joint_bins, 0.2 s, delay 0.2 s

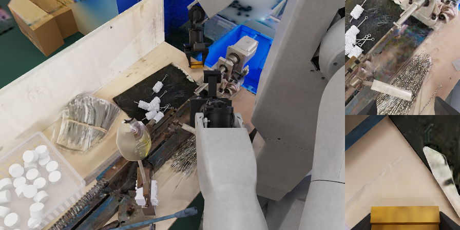R joints -43 -70 85 91 -12 19 56, 386 -336 -10, -23 53 -81, 92 39 0, 54. L joints 15 73 -50 -150 49 46 4, 257 72 250, 20 -64 -74, -95 -31 0, 50. Camera 199 542 893, 18 -54 -82, -95 -32 0

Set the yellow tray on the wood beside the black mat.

127 128 128 128 127 128 129 37 136 130 118 127 132 126 122 147
